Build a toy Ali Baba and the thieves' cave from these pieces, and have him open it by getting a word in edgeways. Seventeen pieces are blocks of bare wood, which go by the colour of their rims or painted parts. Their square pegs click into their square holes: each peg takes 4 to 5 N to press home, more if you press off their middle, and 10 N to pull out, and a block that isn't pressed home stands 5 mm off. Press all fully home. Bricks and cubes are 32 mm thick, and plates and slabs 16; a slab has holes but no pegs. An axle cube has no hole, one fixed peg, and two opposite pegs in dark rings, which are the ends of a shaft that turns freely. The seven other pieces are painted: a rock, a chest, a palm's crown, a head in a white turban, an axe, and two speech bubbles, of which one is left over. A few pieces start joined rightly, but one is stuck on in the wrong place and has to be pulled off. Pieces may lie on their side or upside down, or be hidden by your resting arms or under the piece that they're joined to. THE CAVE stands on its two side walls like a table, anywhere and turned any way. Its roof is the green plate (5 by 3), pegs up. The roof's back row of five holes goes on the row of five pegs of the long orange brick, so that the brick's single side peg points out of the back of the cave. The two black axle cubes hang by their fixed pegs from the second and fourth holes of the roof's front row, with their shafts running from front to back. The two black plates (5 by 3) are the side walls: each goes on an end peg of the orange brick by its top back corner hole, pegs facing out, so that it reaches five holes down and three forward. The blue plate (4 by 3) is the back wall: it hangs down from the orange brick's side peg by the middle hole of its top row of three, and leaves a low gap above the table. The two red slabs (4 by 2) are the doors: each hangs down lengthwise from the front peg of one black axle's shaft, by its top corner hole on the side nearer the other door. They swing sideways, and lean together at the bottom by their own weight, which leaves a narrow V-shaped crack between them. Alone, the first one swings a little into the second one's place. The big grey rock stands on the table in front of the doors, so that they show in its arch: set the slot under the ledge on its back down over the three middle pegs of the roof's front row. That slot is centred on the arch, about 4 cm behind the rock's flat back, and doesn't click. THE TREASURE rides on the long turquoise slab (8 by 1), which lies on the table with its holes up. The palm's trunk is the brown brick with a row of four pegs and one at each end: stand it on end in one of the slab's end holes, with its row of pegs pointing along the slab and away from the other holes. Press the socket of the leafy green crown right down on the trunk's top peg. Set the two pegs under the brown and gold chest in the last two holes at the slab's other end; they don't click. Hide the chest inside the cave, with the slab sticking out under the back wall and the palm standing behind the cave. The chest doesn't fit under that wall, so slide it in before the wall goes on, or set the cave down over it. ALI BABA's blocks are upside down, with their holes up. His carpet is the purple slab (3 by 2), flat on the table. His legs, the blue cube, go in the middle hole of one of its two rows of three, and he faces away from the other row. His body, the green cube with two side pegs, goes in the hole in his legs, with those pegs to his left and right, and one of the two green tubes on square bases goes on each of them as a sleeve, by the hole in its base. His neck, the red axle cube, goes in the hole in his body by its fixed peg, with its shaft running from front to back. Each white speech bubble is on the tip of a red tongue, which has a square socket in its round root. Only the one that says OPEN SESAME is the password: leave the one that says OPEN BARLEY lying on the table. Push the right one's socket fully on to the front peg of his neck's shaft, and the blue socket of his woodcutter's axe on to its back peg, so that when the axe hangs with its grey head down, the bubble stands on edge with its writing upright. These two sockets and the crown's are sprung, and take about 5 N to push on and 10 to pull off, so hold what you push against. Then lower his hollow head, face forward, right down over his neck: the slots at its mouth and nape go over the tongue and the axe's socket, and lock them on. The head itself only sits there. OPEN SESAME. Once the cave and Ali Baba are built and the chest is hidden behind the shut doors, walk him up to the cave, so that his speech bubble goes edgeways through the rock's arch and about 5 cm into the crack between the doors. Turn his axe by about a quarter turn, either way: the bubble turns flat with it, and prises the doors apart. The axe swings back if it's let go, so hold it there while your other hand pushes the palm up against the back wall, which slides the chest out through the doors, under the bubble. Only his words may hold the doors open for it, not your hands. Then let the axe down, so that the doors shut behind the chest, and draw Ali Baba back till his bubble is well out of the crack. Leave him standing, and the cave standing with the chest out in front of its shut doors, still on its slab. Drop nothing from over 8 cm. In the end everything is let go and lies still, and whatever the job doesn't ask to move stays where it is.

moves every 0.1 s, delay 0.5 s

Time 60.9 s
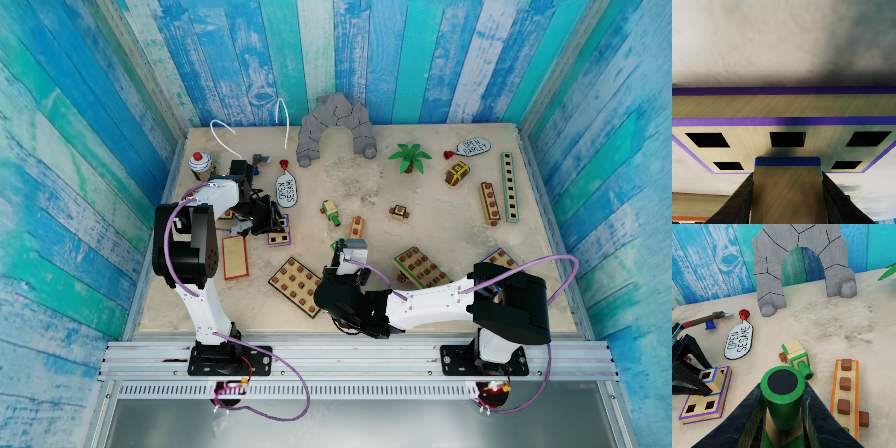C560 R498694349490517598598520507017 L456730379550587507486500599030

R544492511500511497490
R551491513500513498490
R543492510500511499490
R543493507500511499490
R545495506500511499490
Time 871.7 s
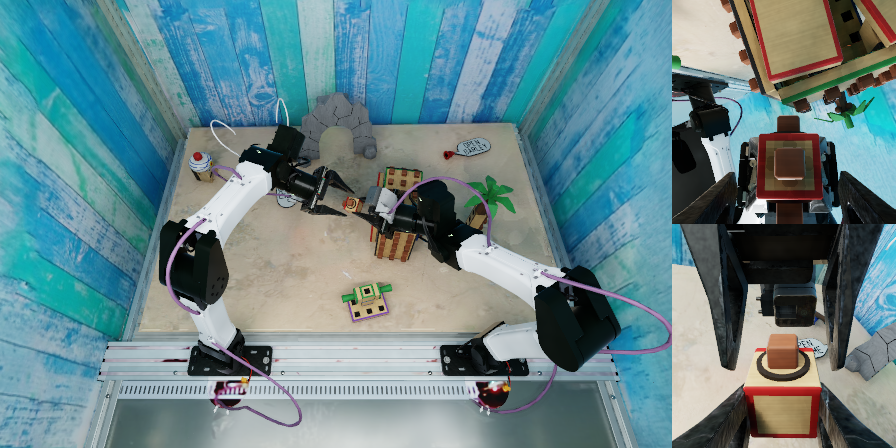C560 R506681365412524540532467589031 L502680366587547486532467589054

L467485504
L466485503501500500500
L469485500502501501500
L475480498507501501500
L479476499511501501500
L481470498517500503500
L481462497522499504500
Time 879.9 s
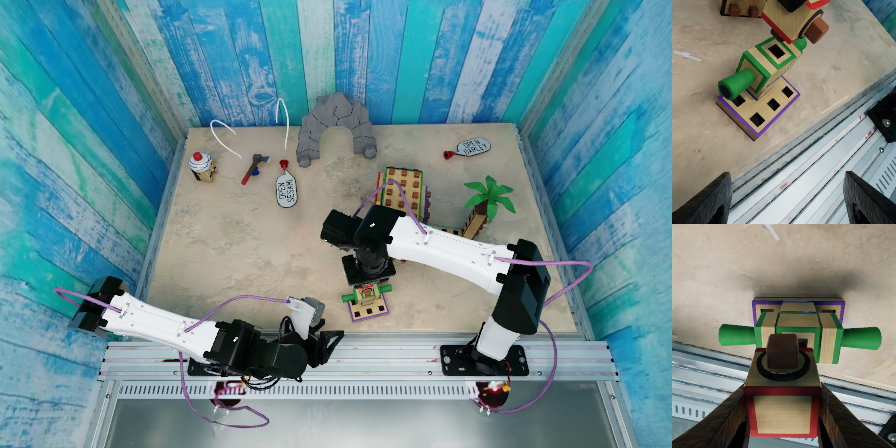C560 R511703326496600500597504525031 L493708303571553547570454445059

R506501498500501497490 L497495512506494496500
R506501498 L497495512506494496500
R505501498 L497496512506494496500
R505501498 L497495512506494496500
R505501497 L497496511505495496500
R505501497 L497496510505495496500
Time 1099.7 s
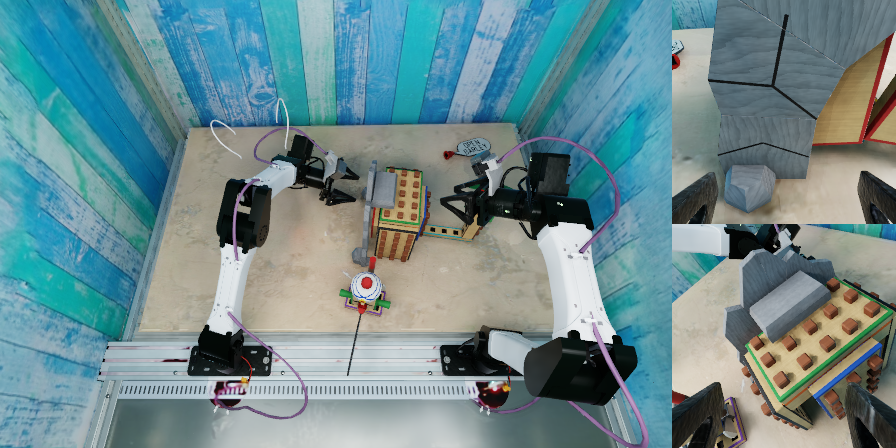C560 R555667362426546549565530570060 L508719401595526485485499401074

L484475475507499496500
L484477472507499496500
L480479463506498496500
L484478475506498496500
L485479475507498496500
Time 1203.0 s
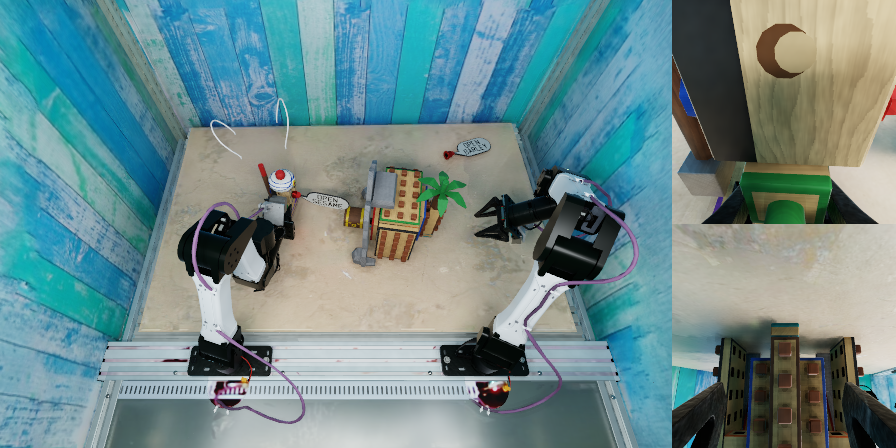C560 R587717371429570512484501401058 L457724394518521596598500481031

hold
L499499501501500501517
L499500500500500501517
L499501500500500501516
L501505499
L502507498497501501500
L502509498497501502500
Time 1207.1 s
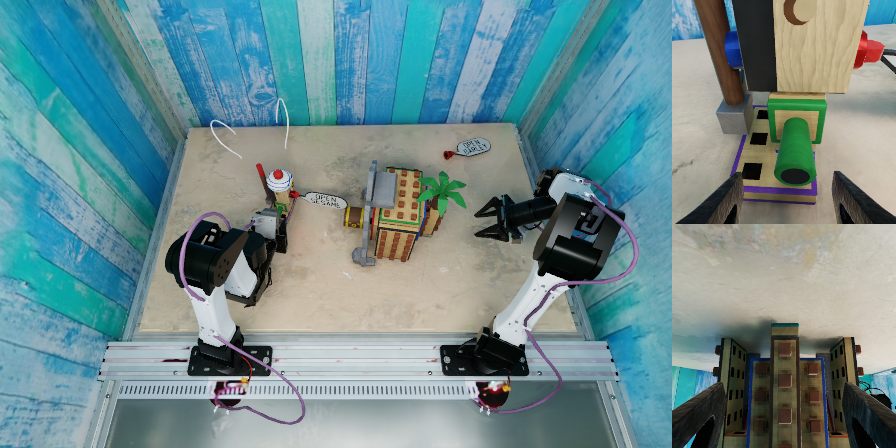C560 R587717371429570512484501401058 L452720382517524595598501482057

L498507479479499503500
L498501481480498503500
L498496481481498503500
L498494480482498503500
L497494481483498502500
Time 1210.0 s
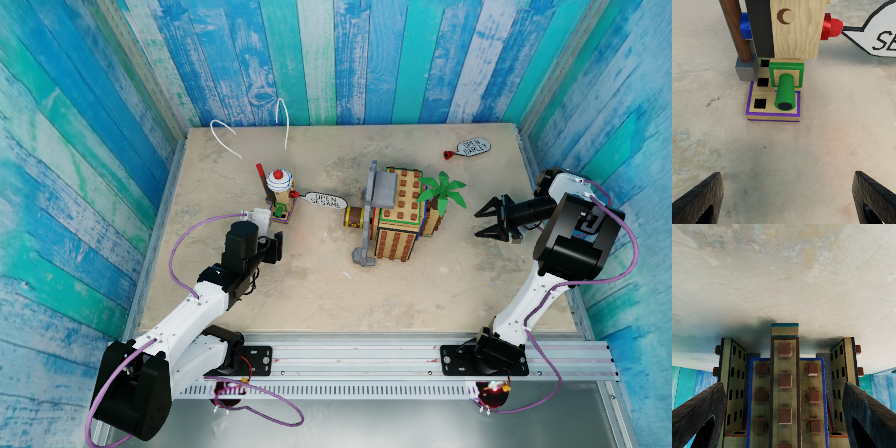C560 R587717371429570512484501401058 L450711365515558580598501481069

L500493502
L500493502
L500493502
L500493502
L500493501
L500496500
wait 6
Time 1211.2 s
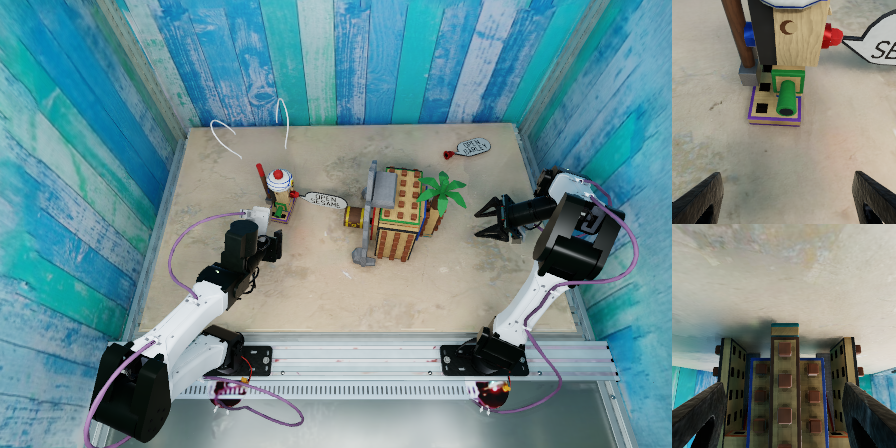C560 R587717371429570512484501401058 L450709366514557581598501482069

done
